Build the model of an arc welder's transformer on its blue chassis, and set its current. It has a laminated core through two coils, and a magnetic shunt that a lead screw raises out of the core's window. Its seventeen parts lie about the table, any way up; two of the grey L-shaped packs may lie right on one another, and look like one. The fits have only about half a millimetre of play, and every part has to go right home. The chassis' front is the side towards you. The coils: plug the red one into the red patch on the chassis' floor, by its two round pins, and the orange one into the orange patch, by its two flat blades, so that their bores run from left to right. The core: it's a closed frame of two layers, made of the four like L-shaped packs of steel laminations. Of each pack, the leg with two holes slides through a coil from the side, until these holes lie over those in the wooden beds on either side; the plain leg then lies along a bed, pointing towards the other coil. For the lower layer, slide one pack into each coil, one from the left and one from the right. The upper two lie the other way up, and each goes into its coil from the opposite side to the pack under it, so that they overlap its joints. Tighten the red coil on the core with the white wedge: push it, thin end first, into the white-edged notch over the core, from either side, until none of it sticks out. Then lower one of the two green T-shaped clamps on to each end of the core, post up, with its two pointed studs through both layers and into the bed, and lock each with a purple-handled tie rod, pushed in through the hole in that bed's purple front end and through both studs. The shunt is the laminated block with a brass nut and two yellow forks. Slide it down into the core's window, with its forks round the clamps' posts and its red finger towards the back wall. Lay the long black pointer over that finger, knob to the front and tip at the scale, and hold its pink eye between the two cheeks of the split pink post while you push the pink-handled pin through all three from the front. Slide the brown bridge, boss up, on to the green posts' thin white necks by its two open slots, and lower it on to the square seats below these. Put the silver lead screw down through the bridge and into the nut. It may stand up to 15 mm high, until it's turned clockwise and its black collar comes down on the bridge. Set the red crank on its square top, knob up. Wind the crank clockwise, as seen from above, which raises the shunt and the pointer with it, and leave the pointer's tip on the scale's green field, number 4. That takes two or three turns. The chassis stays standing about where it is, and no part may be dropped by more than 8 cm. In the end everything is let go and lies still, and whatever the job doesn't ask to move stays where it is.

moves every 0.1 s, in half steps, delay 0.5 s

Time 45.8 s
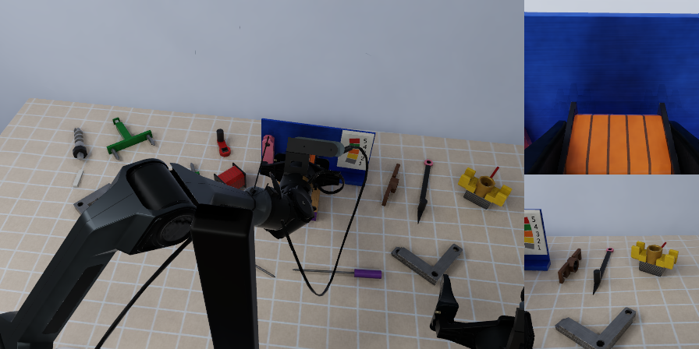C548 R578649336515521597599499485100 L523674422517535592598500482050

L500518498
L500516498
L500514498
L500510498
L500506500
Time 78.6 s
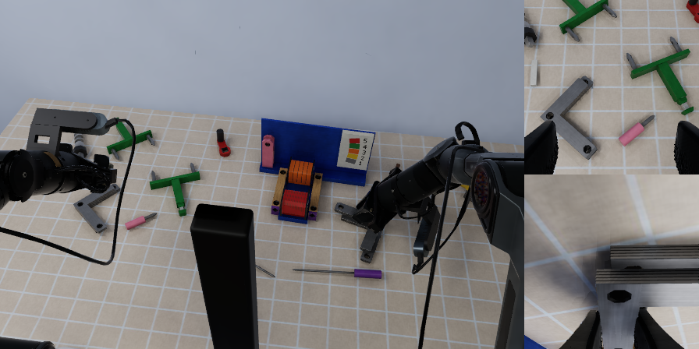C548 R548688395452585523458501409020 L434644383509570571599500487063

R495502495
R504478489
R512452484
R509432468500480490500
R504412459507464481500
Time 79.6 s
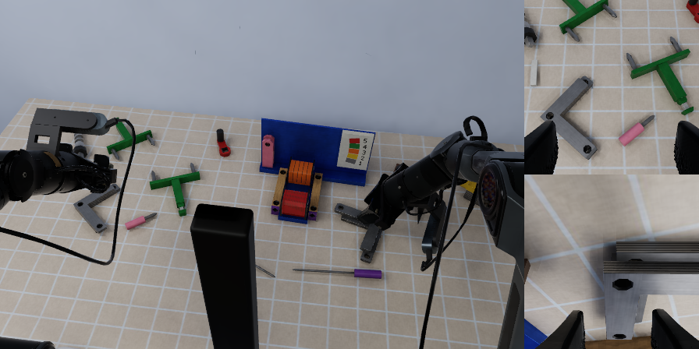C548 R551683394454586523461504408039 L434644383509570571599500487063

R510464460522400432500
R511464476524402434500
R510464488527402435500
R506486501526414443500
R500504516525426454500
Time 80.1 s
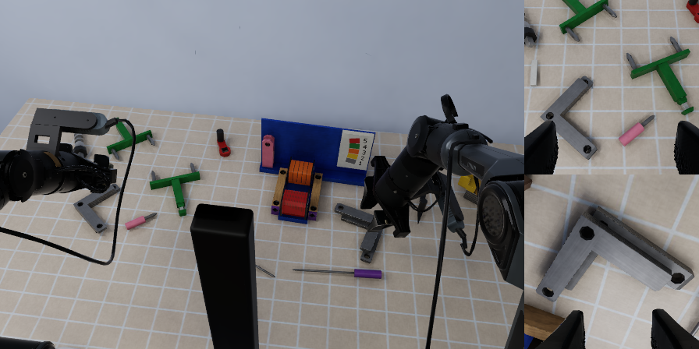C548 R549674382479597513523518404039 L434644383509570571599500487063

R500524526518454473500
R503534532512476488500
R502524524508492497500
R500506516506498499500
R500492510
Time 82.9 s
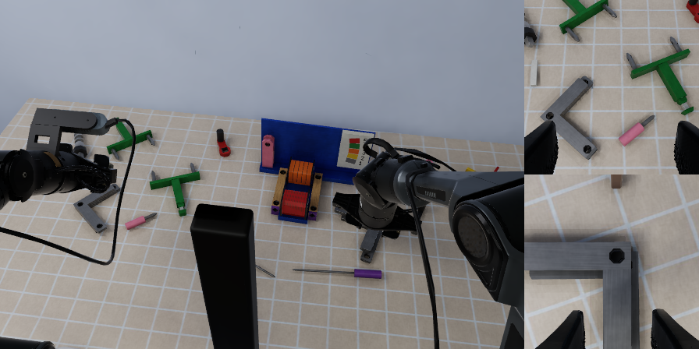C548 R552682383514594531591501458039 L434644383509570571599500487063

R506520501
R506512499
R506510497
R506512497
R504512497
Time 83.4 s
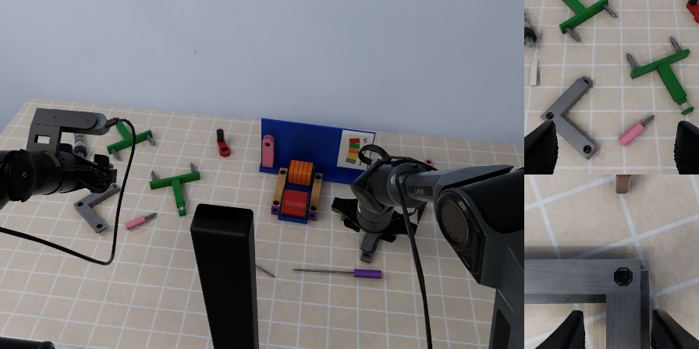C548 R553688386514594531591501458039 L434644383509570571599500487063

R504510497
R502506498
hold
hold
hold
R500500500500500500469
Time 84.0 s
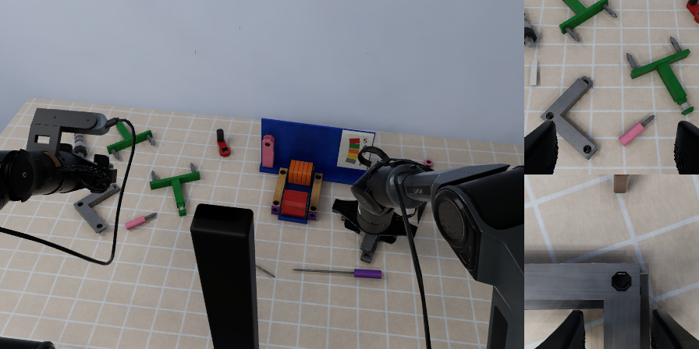C548 R553690386514594531591500458039 L434644383509570571599500487063

R500500500500500500469
R500500500500500500484
R500500498500500500490
R500500498500500500490
R500500500500500500490
hold
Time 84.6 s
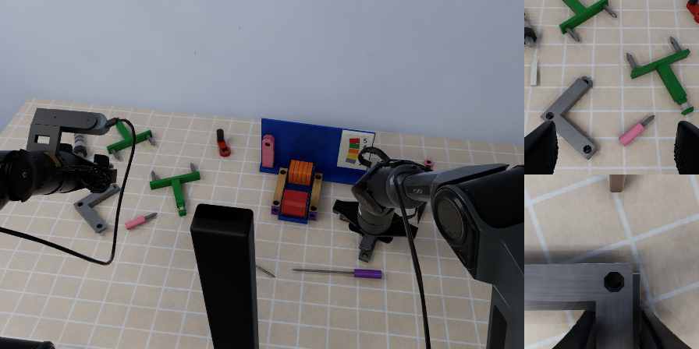C548 R554690386514594530591500458023 L434644383509570571599500487063

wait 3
R500476500
R500450500
R497428535498490500490
R491408572498482500490
R484420610501468504490
R478446621499460504490
R483490590497466505490
R487516559496476503490
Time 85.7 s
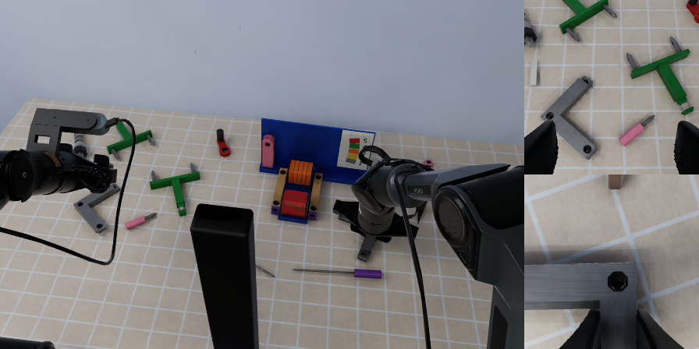C548 R554689386515595529591499458020 L434644383509570571599500487063

R484524531500488502490
R479518519502494502490
R480496517507496503490
R483486519509498505490
R485476519511498504490
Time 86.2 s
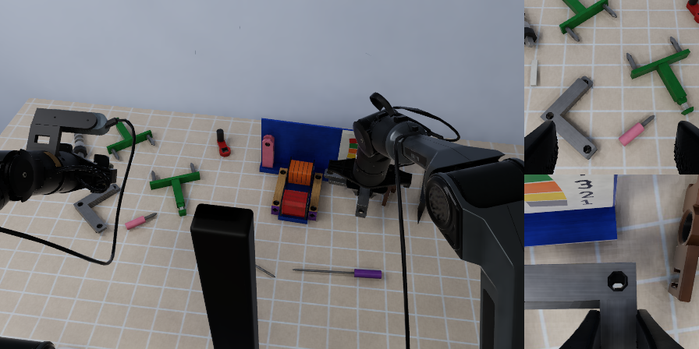C548 R551682405507596527597499477020 L434644383509570571599500487063

R485476519511498504490
R485476519511498504490
R485476519511496504490
R485478519509496505490
R487478518509498505490
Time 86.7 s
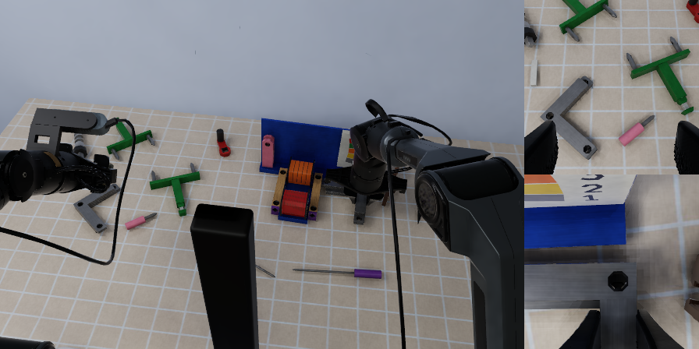C548 R551688405507597524598498479020 L434644383509570571599500487063

R486478516509498503490
R488480516509498503490
R488482514507498503490
R490484512507500503490
R491488507
R492490503
R494492503
R494494501
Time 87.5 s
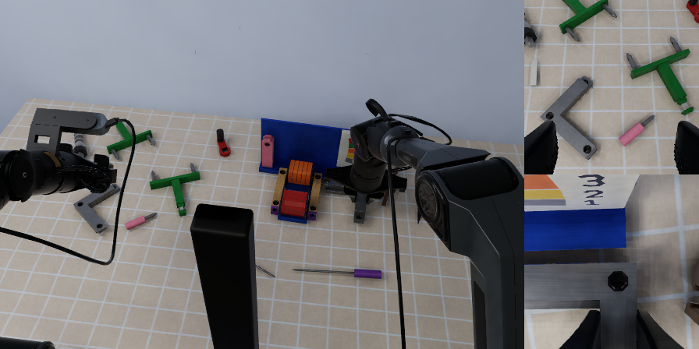C548 R551688406507597525598498480020 L434644383509570571599500487063

R494496501
R496498499
R498502498
R514514488493502497490
R517514489493502497490
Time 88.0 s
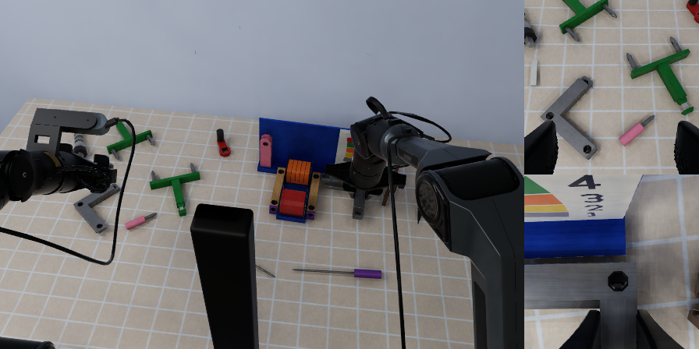C548 R550687407506596527598499480020 L434644383509570571599500487063

R517514489493502497490
R517504491496502499490
R517494495500500500490
R521494477
R526496460
R526500447498502498490
R526506443498504498490
R520508457498518498490
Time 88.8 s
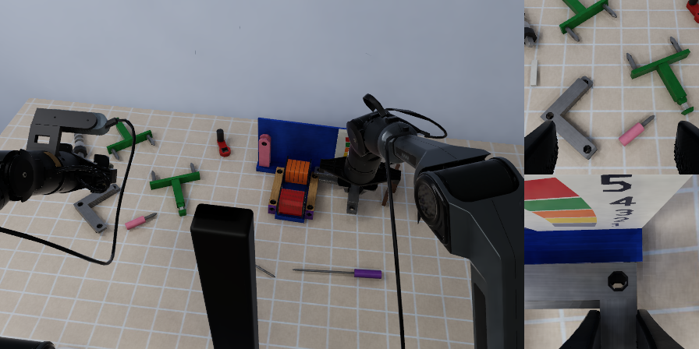C548 R547684409504595530598502481020 L434644383509570571599500487063

R514508472498530498490
R509508478498540498490
R507508479496542499490
R508510472493546497490
R512512470491548497490
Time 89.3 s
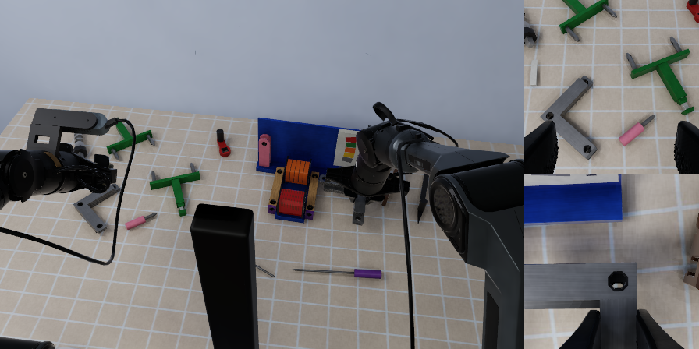C548 R549683401503595530598504480020 L434644383509570571599500487063

R512512470491552497490
R514512472491554495490
R514518470491552495490
R517524467491550493490
R519532465491542493490
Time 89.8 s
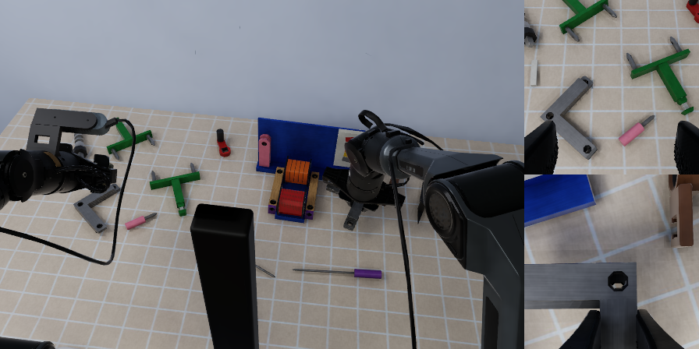C548 R548683397509595530588506454020 L434644383509570571599500487063

R523538464491536493490
R524540472491522491490
R525544476490512489490
R525536480490504489490
R524526482490502489490
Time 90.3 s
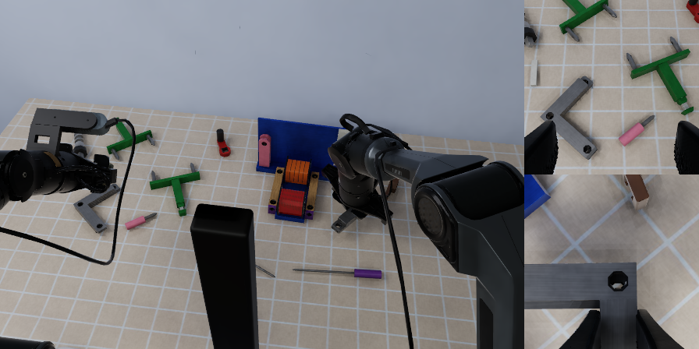C548 R546684394516595525567508426020 L434644383509570571599500487063

R522520485493500491490
R520516487493500491490
R520516487493500491490
R520516487493498491490
R518514487493500493490
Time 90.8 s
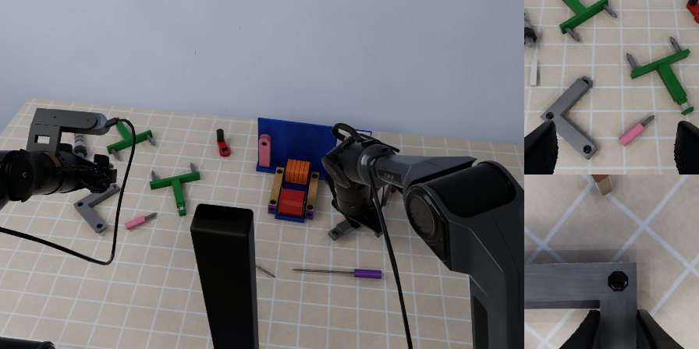C548 R547688391519596522557507418020 L434644383509570571599500487063

R513510490495500495490
R509506495
R507504495
R505502495
R505502495
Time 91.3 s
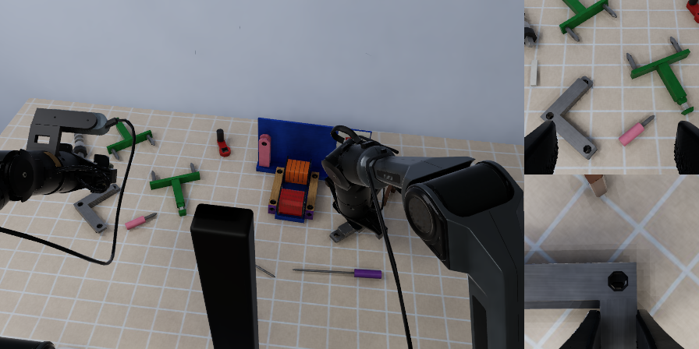C548 R547689391521596521557505418020 L434644383509570571599500487063

R505502495
R504502497
R504502497
R502502498
hold
hold
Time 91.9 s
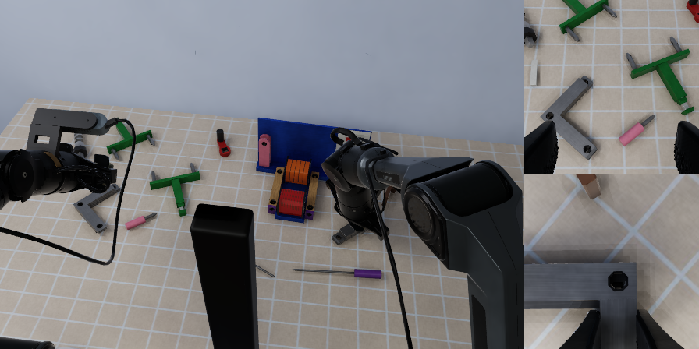C548 R548690390522595520558504418020 L434644383509570571599500487063

hold
R500502500500500500514
R500502502500500500512
R498500502500500500507
hold
R498494502
R498488502
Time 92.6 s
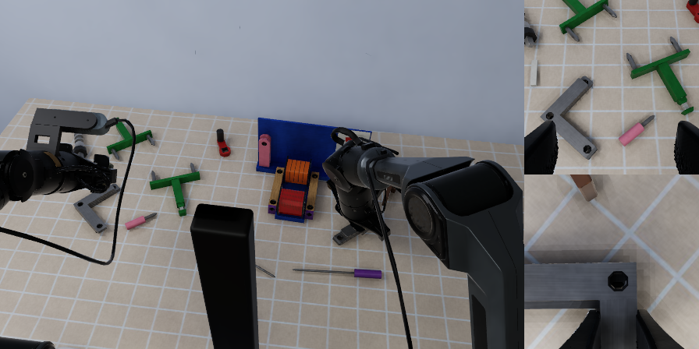C548 R549690390523595520557504418022 L434644383509570571599500487063

R496490503
R495490505
R495490505
R495492505
R493492505
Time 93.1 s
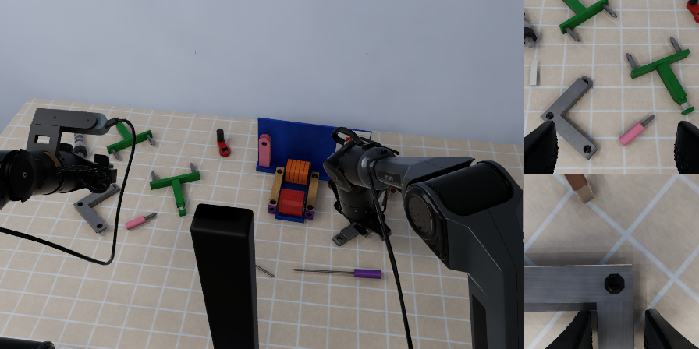C548 R549690390523595519557503418031 L434644383509570571599500487063

R495492505
R495492505
R494494503
R496498503
hold
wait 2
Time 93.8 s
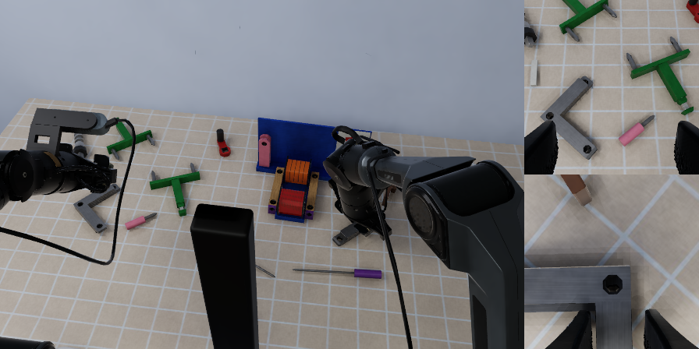C548 R549689390523595519556503418031 L434644383509570571599500487063

hold
R498504498
R498506498
R498506498
R498506498
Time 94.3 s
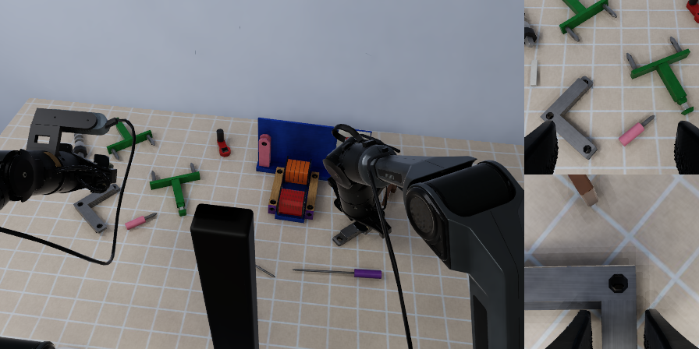C548 R549688390523595520557503418031 L434644383509570571599500487063

R498506498
R498504498
R500504498
R500504498
R500504498
R500504498
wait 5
R500502500500500500478
R500500500500500500478
R502500500500500500490
R500500500500500500490
R500500500500500500490
hold
hold
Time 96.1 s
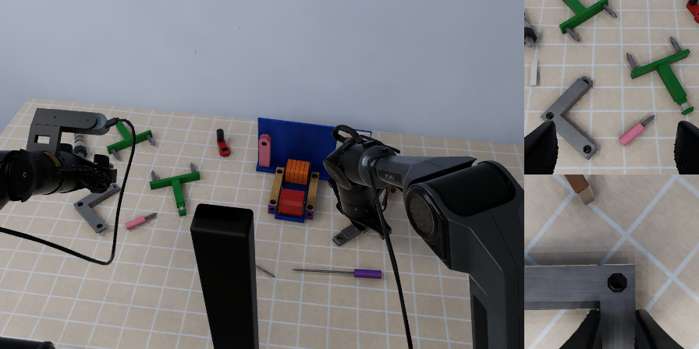C548 R549689390523595519557503418020 L434644383509570571599500487063

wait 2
R500486500
R500472500
R500464502
R500454502
R497458505
R495464507
R495472509
R495476509
R495476509
R495476509
R497480507
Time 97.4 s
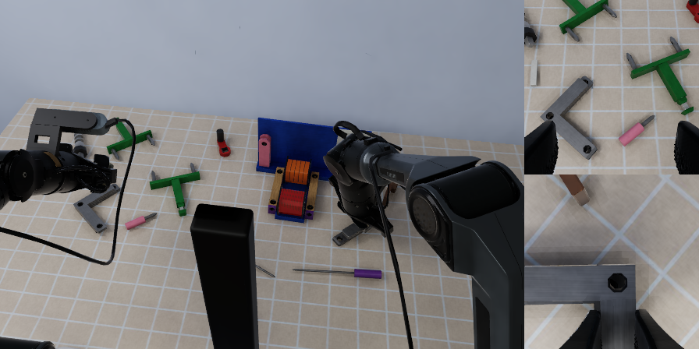C548 R549686389524596518557501418020 L434644383509570571599500487063

R499486504
R500494502
hold
hold
hold
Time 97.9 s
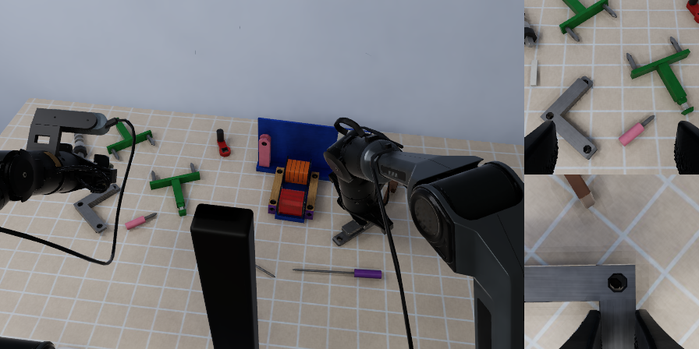C548 R549684390523595519557503418020 L434644383509570571599500487063

R499474508498492500490
R500446516498484500490
R499436536496458503490
R502442552494436503490
R504464564496418501490
R505484570498412498490
R504518568501418496490
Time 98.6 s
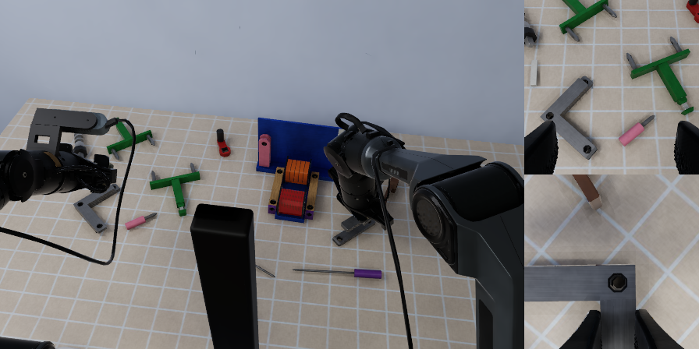C548 R548681390522596519559503419020 L434644383509570571599500487063

R506542564503426495490
R501556548506450497490
R499560535506470499490
R489552524506488501490
R482546517
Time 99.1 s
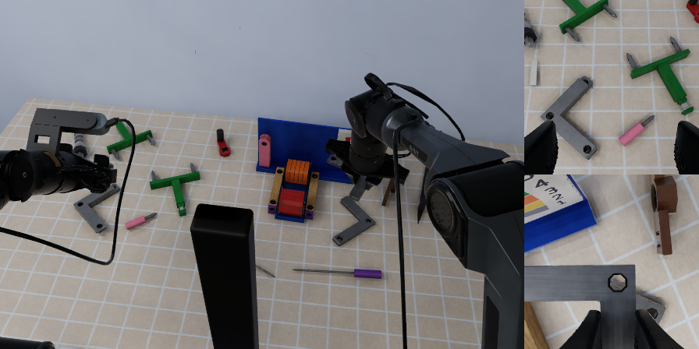C548 R549671402510597524589502455020 L434644383509570571599500487063

R485534510
R489522508
R493514505
R495512507
R497512507
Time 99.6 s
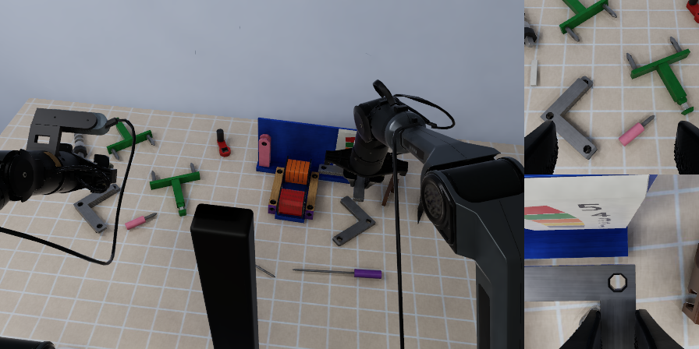C548 R549680408504596527598501482020 L434644383509570571599500487063

R499512506
R499510504
R498506502
hold
hold
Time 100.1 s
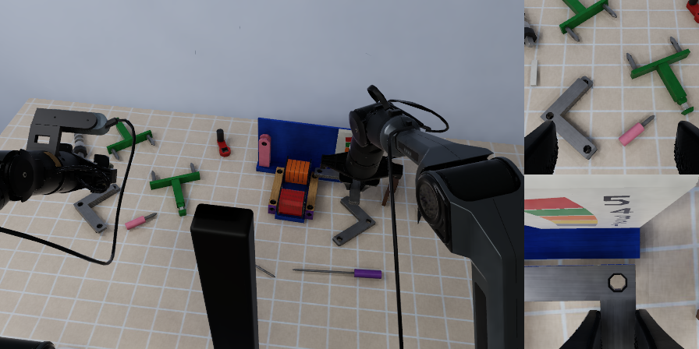C548 R547682409503596527599501483020 L434644383509570571599500487063

hold
hold
R495504497500500502490
R491508495503500504490
R484508498
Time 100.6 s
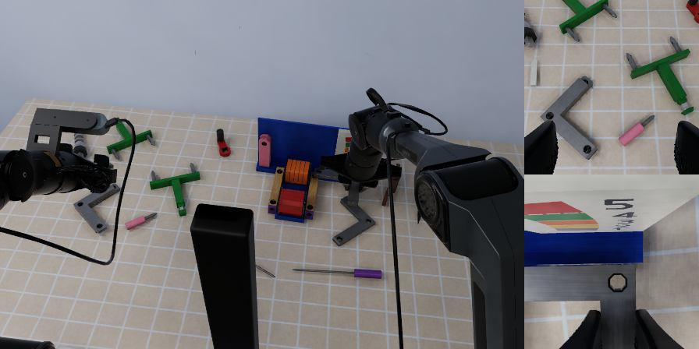C548 R547683409503596528598502482020 L434644383509570571599500487063

R478502503
R484500502
R490498502
R496498503
R496498503
R496498503
hold
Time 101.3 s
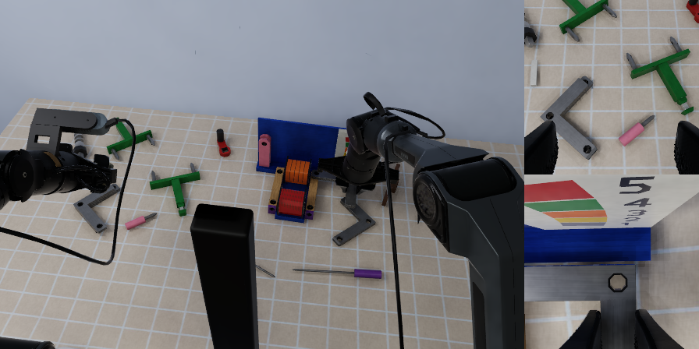C548 R545685409502596529598503482020 L434644383509570571599500487063

hold
hold
hold
hold
hold
hold
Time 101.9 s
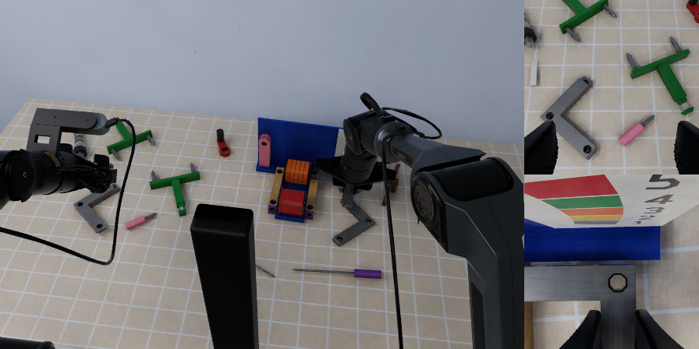C548 R544685409502596529598504482020 L434644383509570571599500487063

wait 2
R496500499
R490500498
R486500498500500498490
R484500498
R482500501
R484500502
R490502500
R492502499
R490502500
R488502500
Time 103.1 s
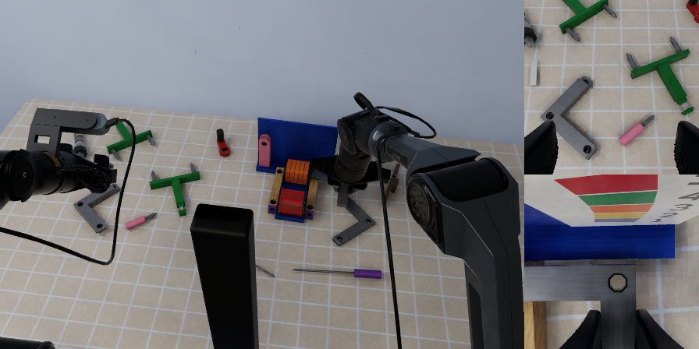C548 R542684409502596529598504482020 L434644383509570571599500487063

R490502502
R502502500
R512502498
R516502498
R514502498
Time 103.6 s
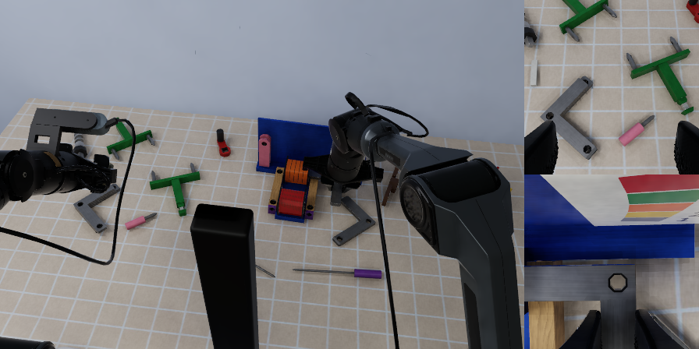C548 R539684410502596529598504482020 L434644383509570571599500487063

R510502498
R502502500
R496502501
R490502502
R490500502
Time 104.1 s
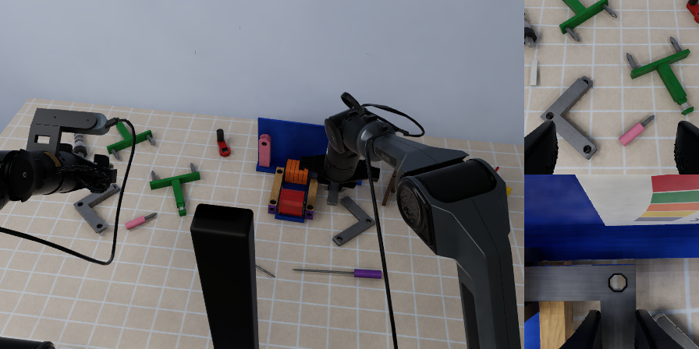C548 R537684410502596529598504482020 L434644383509570571599500487063

R490500502
R488500502
R488502502
R492502501
R492502499
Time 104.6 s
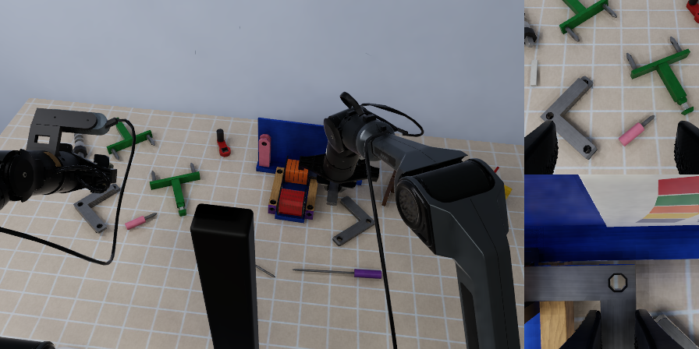C548 R537684410502596529598503482020 L434644383509570571599500487063

R490500500
R486500502
R490500502
R492500501
R490500502
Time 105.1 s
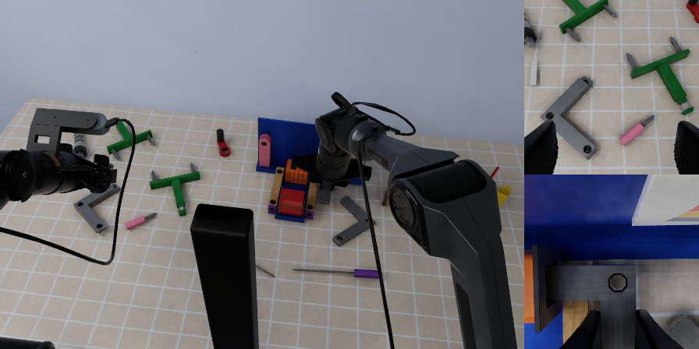C548 R534684411502596529598504483020 L434644383509570571599500487063

R486500502
R492502501
hold
hold
hold
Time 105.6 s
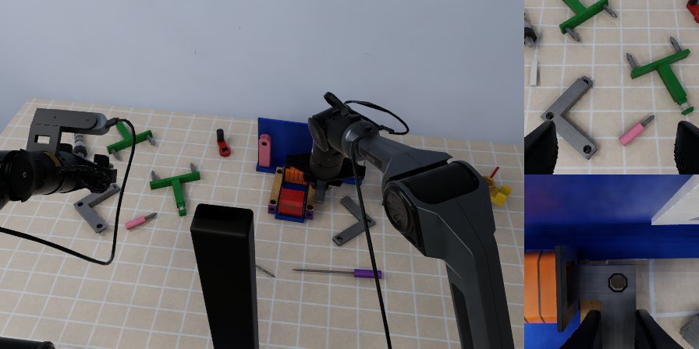C548 R531684411502596529598504483020 L434644383509570571599500487063

hold
R502502502500500500514
R502502502500500500506
hold
R498502500
R502486498
